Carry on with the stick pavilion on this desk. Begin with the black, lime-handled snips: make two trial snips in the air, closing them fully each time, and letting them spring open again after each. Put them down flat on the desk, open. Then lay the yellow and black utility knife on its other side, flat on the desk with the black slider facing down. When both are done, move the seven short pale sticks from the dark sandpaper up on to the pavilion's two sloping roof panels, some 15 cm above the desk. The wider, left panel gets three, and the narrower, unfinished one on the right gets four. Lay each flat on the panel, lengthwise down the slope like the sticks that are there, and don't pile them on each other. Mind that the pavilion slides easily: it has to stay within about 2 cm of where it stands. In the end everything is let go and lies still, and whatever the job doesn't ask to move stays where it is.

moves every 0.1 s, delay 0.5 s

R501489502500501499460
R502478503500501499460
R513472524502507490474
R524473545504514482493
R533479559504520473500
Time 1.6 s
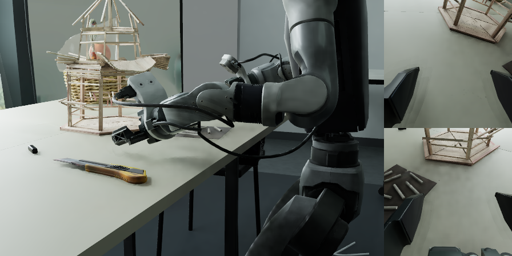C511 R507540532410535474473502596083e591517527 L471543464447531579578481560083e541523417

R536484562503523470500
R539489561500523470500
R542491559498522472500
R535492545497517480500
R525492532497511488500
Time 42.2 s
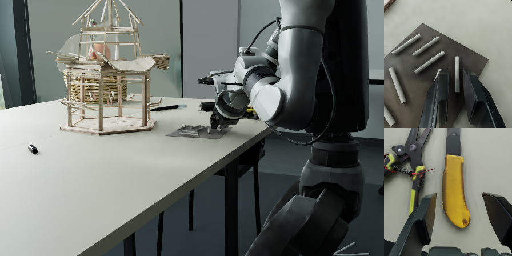C511 R541539581450586506512500599053e592487547 L513548506479557580596499527015e536526428

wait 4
R500499500500500499460 L500500500500499500484
R500500500500500499460 L500500500500499500484
R500500500500500500470 L500499500500500500494
R500501499500500500489
hold
hold
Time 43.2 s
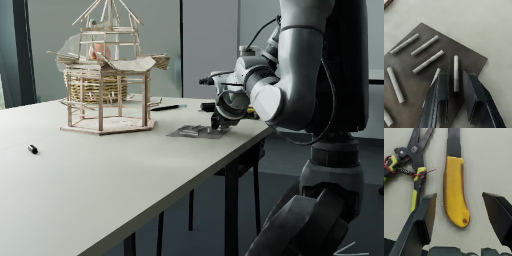C511 R541538582449586506512500599040e593487547 L513549506479557580596499526005e536526428

R493500491500497501500 L496491499
R487499483500494502500 L493483497
R475498464500486505500 L482469486
R467498450500479508500 L474460477
R462498440499472511500 L463455472
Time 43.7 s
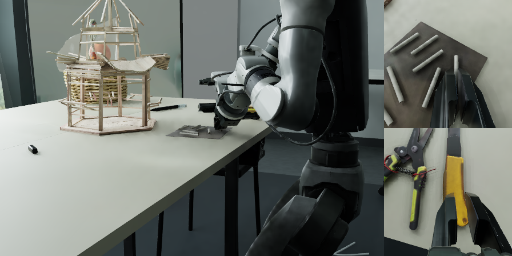C511 R541538581450586505512501599011e593487547 L513549505479557579596499526003e536526428

R462497438499468512500 L458458469500499500497
R466499436498465512500 L453459471503496501497
R468500436497463512500 L452458475506494501497e473476483
R470502435495463511500 L450457481511492501497e477476483
R472503435494463510500 L449455485513491502497
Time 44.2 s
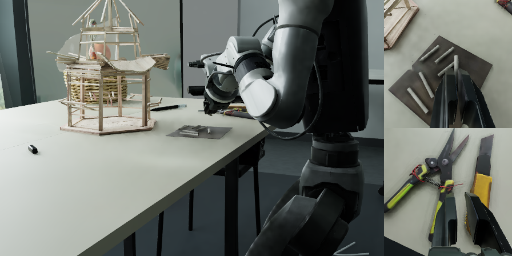C511 R531537566443582493490501599011e592489547 L504535500478556580597500526003e529523428

R474506434493464508500 L447454492515490503497
R475508434492465506500 L444453494514490504497
R476513436493470504500 L445465506512491503497
R478517439494475502500 L446475516509492503497
R486522457497484501500 L462491521505495501497
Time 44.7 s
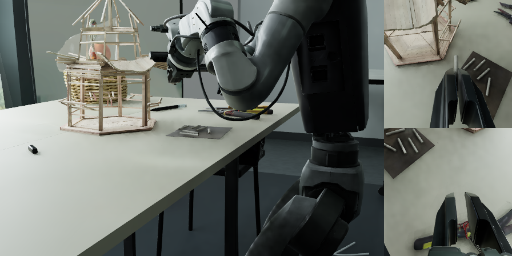C511 R515535539440567456441500581011e585496547 L485518490471549582594501533003e517515425

R492524474500491500500 L475501519501497500497
R498517490501496500500 L488503510
R498506494 L492499504
R499500496 L495496499
R499498495 L495495499
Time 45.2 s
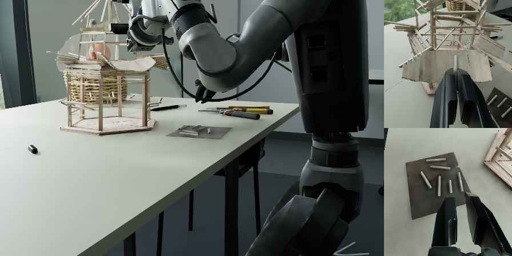C511 R503538513458555428414501550011e570505545 L464504494461534586591500542003e510509428

R499498495 L496494499
R499498495 L496494499
R499498496 L496495499
R499499498 L497496499
L498498499
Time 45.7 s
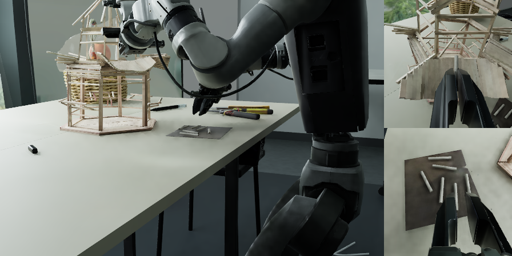C511 R503543512460556427413501549011e567508543 L462506497461535585591499542003e508508431

hold
hold
hold
hold
R499505498 L499505502501501500497
